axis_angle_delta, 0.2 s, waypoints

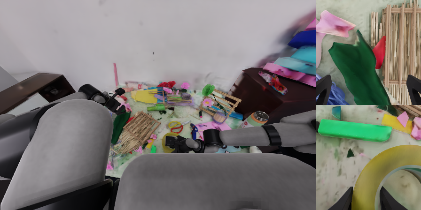R 262 -16 91, 6 56 -82, 100 -8 1, 30. L 505 311 176, 39 -24 -89, -60 -80 -5, 89. Base. Camera 64 60 663, 69 0 -72, 0 -100 0

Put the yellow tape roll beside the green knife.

right position: -2.5 -0.5 -2.8; gripper: 0.0
left position: -0.1 0.1 0.0; rotation: -0.11 -0.98 -0.19 0.6; gripper: 9.0
base: 0.0 0.0 0.0
